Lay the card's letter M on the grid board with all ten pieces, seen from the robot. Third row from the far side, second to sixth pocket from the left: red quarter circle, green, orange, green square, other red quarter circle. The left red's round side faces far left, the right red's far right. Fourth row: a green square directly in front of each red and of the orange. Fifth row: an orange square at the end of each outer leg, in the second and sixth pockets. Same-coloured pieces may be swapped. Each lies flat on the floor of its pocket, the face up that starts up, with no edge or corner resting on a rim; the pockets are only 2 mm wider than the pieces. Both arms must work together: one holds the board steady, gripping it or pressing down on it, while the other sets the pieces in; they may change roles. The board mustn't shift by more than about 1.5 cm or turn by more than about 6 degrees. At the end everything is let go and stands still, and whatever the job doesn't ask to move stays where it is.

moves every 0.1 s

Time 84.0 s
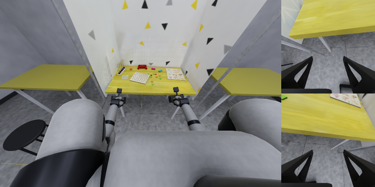C546 R587653388513564575598479500089e576601269 L445656384487567573598520500089e456602268

R498497495498497499500 L504499495500502499490 B500500501
R499495488495494498500 L509499489500504497490
R497489479492489496500 L515498481500507496483
R497490471489486494500 L520500474499509494489
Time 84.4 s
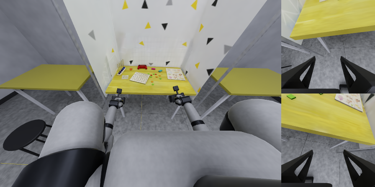C546 R585648384508568573596475512089e582600266 L447653381492566575598517495070e454603262

R496491467488485494500 L523500471499511494483
R496489469488485495500 L525501471499511494489
R496488469489485494500 L525501470499511494484
R496487470489485494500 L525500470499511493490
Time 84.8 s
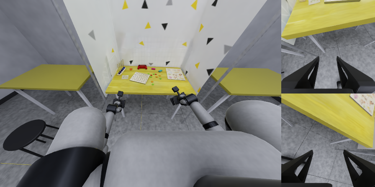C546 R582642372499578563589471537089e595594262 L456651370508565576598510481048e450604251

R496488469488485494500 L523499471500510493484
R496487470488485494500 L521498472500510494489
R496484472489484494500 L518497473500510494483
R497480474490484494500 L518496473500510494489
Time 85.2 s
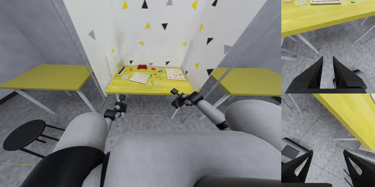C546 R578637360493587548576473560089e608582260 L465649360524563574595503468025e446603240

R498482473489485493500 L518495473500509495484
R497483473489485493500 L519495473500509494490
R496482474489485494500 L519495473501510494483
R497480474490485494500 L518496473501510494489
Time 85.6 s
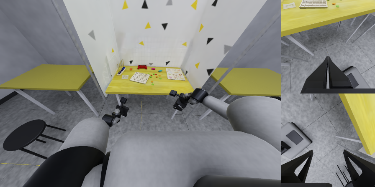C546 R574631349491594532558479579089e616566263 L473646350537559571590497456001e443601231

R497480474490485494500 L519497472500510494500
R498481474490485493500e511448511 L519496473500510494500
R498480476490485493500e507449510 L520494473500510494500
R500476483493486493500 L518495475500509495500
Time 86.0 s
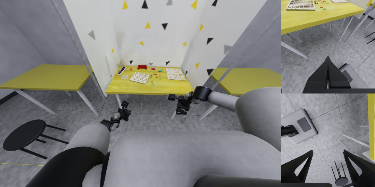C546 R571626335493599513538491592089e620549266 L481644340551555566582491444000e440597224

R501481494497491495500 L512497483500506497500e487490493
R500486493497493497500 L509498486500505497500e486489496
R499490489496493497500e499476503 L507498487500504498500
R498491487495493497500e498476503 L508496489501504497500
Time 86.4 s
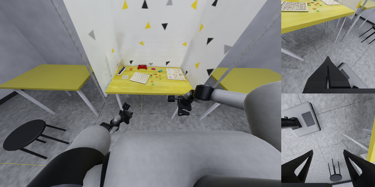C546 R569622329495600505526496597089e620541267 L485643334557553563578489438000e437594221

R501486498499494497500 L507499489500504497500
R504489501500496497500 L506498491500504498500e488491501
R502495495498497498500 L505497494500503499500e485490504
R500497494497497498500e497486502 L503498494500502499500
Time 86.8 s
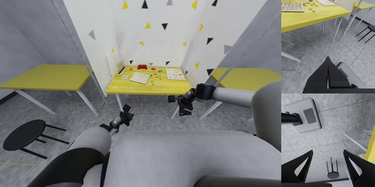C546 R569620327498600502520498598089e620536268 L487642331561551560575487435000e433591221

R501494497498497498500e496483503 L505499494500502498500
R502490503500497498500 L506498493500502498500
R500491503 L503499495e488491505
R499497499 L502499497e488491506
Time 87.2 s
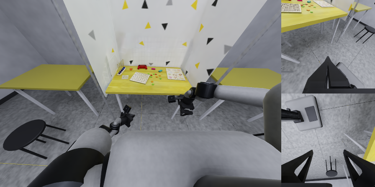C546 R569617326500600501517499599089e619532268 L489641329563550559573486433000e432590221

L500502498
L502501499
L502501499
L502501499
L502501499
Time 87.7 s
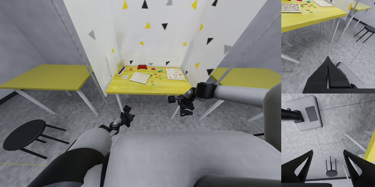C546 R569618326500600500517500599089e619532268 L489641329563550559573486433000e430589221

hold
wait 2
B505500501
B510500502
B515499503
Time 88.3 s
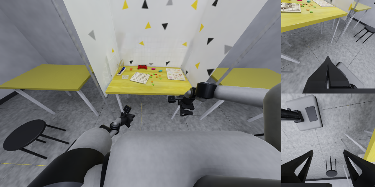C546 R571621326500600500517500598089e620535268 L491645329564550558572485433000e431593223

B518499503
B519499503
B519499503
B519499503
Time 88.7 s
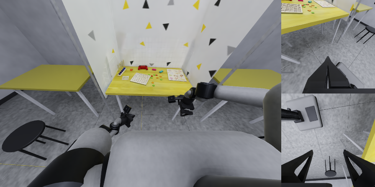C546 R568618325500600500518500598089e617532267 L488642328564550558572485433000e428590222

B519498503
B519498503
B519498503
B520498503
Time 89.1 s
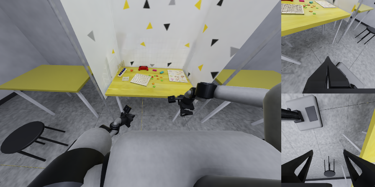C546 R570620325500600500516500599089e620534267 L490644327563550559573485433000e431592220

B520499503
B520499503
B519499503
B519499503
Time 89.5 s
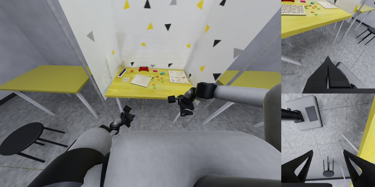C546 R570620325500600500517500599089e619534267 L490644327564550559573485433000e430591220

B519499503
B519498503
B519498503
B519498503
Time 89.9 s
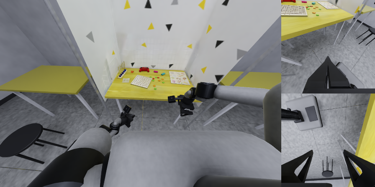C546 R569620325500600500518500598089e618534266 L489644328564550558572485432000e429591222

B519498503
B520499504
B520499503
B520499503
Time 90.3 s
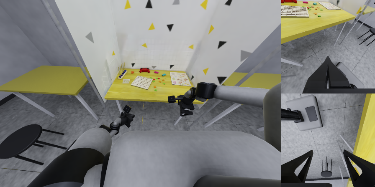C546 R569620323500600500517500599089e619534265 L489644325564550559573485433000e430591219

B519499503
B519499503
B519499503
B519499503
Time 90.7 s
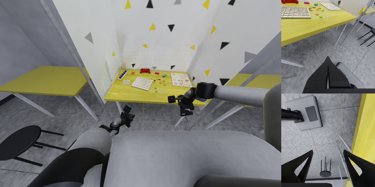C546 R570619325500600500516500599089e620533267 L490643327563550559574485434000e432590219

B519499503
B519499503
B519499503
B520499504
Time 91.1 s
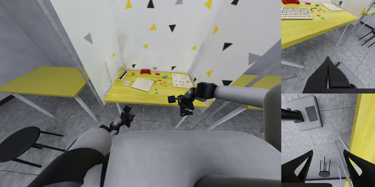C546 R568620322500600500518500598089e616534264 L487644326564550558572485432000e427591219

B520499503
B520499503
B520499503
B519499503
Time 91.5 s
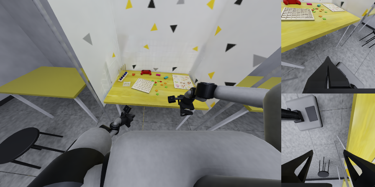C546 R571618322500600500517500599089e620532264 L491642325564550559573485433000e431589218

B519499503
B519499503
B519499503
B519499503
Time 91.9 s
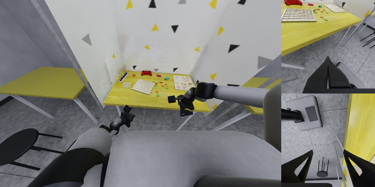C546 R568615325500600500518500598089e617529266 L488639328565550558572485432000e427586222

B519499503
B519499503
B519499503
B520499503
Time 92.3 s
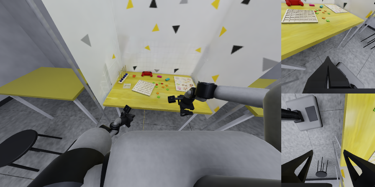C547 R569622324500600500516500599089e619536267 L489646326563550559574485434000e431593218

B520499503
B520499504
B519500503
B519500503
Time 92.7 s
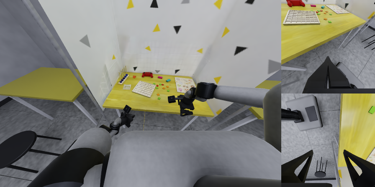C546 R570619324500600500517500599089e620533266 L490643326564550559573485433000e431590219

B519500503
B519500503
B520500503
B520500503
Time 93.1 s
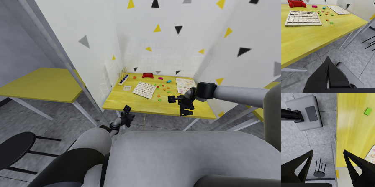C546 R572619325500600500517500599089e621533267 L492643328564550559573485433000e433590220

B520500503
B519500503
B519500504
B519500503
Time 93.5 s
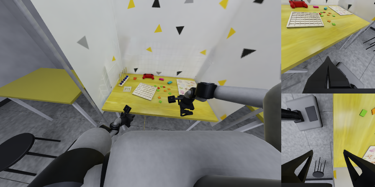C546 R567621325500600500517500599089e616535267 L487645327564550559573485433000e428593221

B519500503
B519500503
B520500503
B520500503
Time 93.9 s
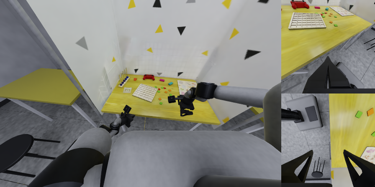C546 R565623321500600500517500599089e615537263 L485647324564550559573485433000e426594217

B520500503
B520500503
B519501504
B519501503
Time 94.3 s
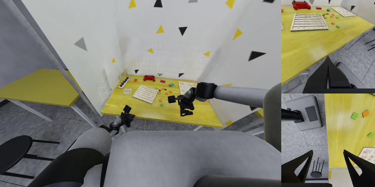C546 R570619324500600500517500599089e620533266 L490643326564550559573485433000e431590219

B519500503
B519500503
B519500503
B519500503
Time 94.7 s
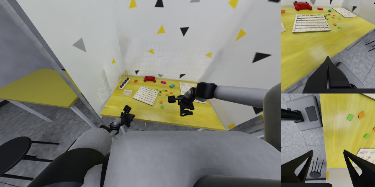C546 R569620322500600500517500599089e618534264 L488644325564550558573485433000e429591218

B519500503
B520500503
B520500503
B520500503
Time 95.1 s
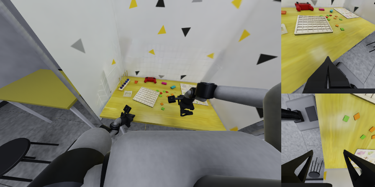C546 R570622322500600500518500598089e619536263 L490646325564550558572485432000e430593219

B520500504
B519500503
B519500503
B519500503
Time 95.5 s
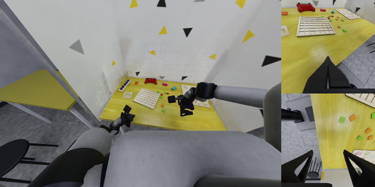C546 R570623320500600500517500599089e620537262 L490647323564550559573485433000e431594216

B519500503
B520501503
B520501503
B520501503
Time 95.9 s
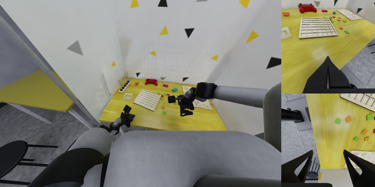C546 R565616328500600500517500599089e614530270 L484640331564550559573485433000e425587224

B519500504
B519500503
B519500503
B519500503
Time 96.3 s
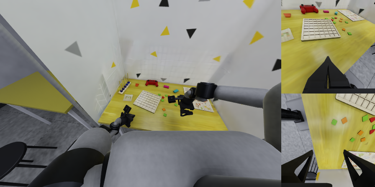C547 R569621323500600500518500598089e618535264 L489645326564550558572485432000e429592220

B520500503
B520500503
B520500503
B519500503
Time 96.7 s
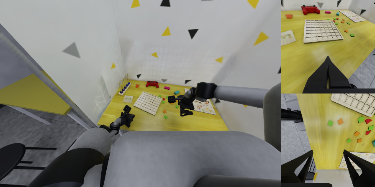C546 R567618325500600500517500599089e616532267 L487642327564550558573485433000e427590221

B519500503
B519500503
B519500504
B520500503
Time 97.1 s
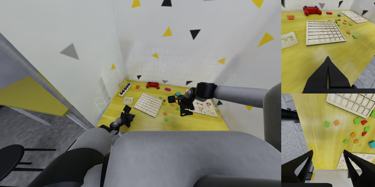C546 R571614324500600500517500598089e620528265 L491638327564550558573485433000e431585220

B520500503
B520500503
B520500503
B519500503
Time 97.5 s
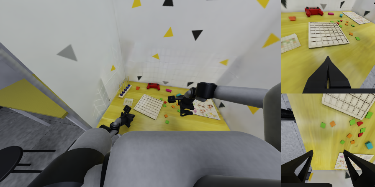C546 R569617324500600500518500598089e618531265 L489641327564550558572485432000e429588221

B519500503
B519500503
B519500503
B519500503
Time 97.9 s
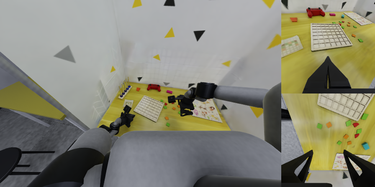C546 R566620323500600500517500599089e616534265 L486644326564550559573485433000e427591219

B520500503
B520500503
B520500503
B520500504
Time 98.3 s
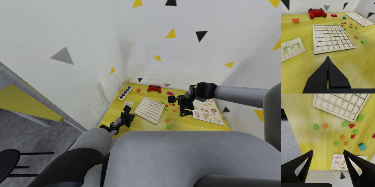C546 R571617326500600500517500599089e620531268 L490641328564550559573485433000e431588221

B519500503
B519501503
B519501503
B519500503
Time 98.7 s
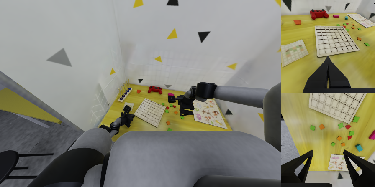C546 R571619326500600500516500599089e621533268 L491643328563550559573485434000e432590221

B520500503
B520500503
B520500503
B520500503
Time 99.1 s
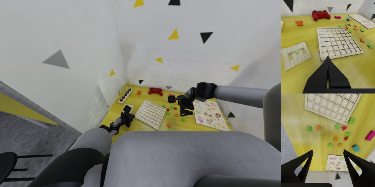C546 R568619323500600500518500598089e617533265 L488643327564550558572485432000e428590220

B519500504
B514500503
B509501501
hold
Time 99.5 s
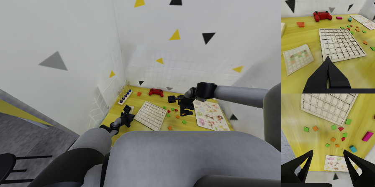C546 R568617322500600500518500598089e617531264 L488641326564550558572485432000e428588220

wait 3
B506500501
B510499501
B515498500
B517498500
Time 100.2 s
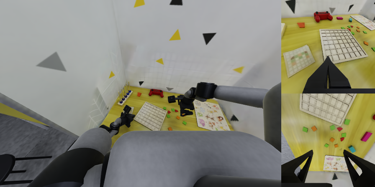C546 R571619324500600500518500598089e620533266 L490643327564550558572485433000e430591221

B518498500
B518498500
B518498500
B513499500
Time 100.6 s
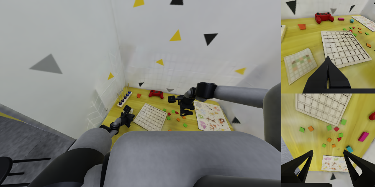C545 R571617327500600500518500598089e620531268 L491641330564550558572485432000e431588224

B509499500
hold
hold
hold
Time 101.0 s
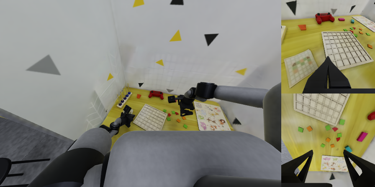C546 R568621324500600500518500598089e617535266 L488645327564550558572485433000e428592221

hold
hold
R501504502499493500460 L500500499
R503507503499486500460 L500501499
R506510503500482499464 L500502498
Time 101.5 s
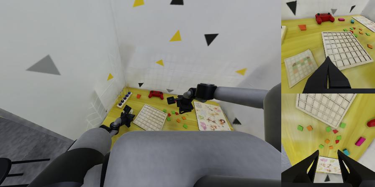C546 R567622325498600500503500600048e617534265 L488644327564550558572486433000e427591221

R508510504500482499485 L500502497e489491507
R508510504500482499500e498490499 L500503497e486489509
R508510504500481499500e497491500 L500506495
R507507508501481499500 L500503497
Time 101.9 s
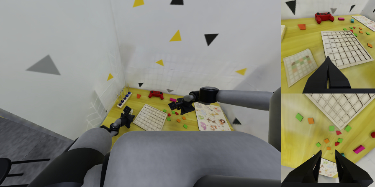C546 R569627325499600498476501597038e617532264 L488645326564550558572486432000e424589223

R505505511502481499500 L501504496
R505508507501481500500 L501504496e489491509
R504509506500481500500 L500505496e487488511
R505509507500481499500 L499505496
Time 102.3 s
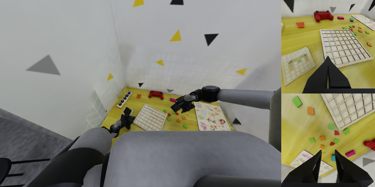C546 R571629328500600501450499587038e616532265 L488647325564550558572485432000e421586225

R504511505500480500500 L499502499
R503512504500480500500 L501503496
R504512504500481500500 L501504495e490490510
R502511505500481500500 L501505496e488488514
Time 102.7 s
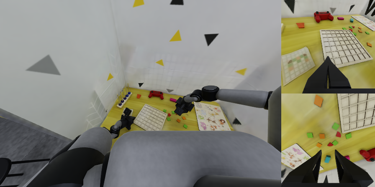C546 R573634330501600500428501569038e616534267 L489648323565549558572485432000e420585226

R503511506500481500500 L499506496
R502511506500481501500 L498502499
R502511506500481501500 L500503496
R502512505500481501500 L500504496e492491510
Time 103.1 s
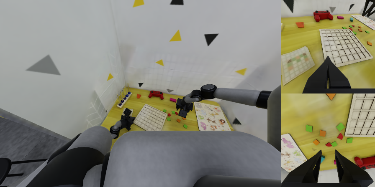C546 R575638332501600500411501546038e615538270 L488648323565549558572485432000e418583229

R501512505500481501500 L500505496499500500500e491490513
R501511505500481500500 L498504497
R501511505500481500500 L498500500
R501511505500480501500 L500503496
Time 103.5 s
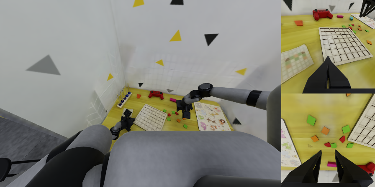C546 R577641334501600501402501520038e613542274 L488649322565549558572485432000e416580232

R501512504500480501500 L500504497e496494508
R501512504499481501500 L500505496e495493509
R500512504499481501500 L498504497
R500512504500481501500 L499500501
